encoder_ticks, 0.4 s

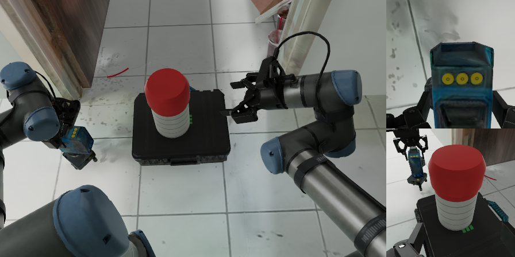R joints -66 -84 -123 -16 129 -30, 466 -67 353, 27 80 -53, 95 -32 0, 88. L joints -58 -88 -116 -67 90 128, 445 438 176, 0 0 -100, -99 12 0, 71. Camera -4 2 1036, 48 3 -87, 1 -100 -2
1295,1097,652,1863,3512,1702,88,1392,1048,734,1289,3071,3508,71

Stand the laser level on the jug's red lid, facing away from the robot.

1295,1097,652,1863,3512,1702,88,1391,1049,732,1292,3071,3509,14
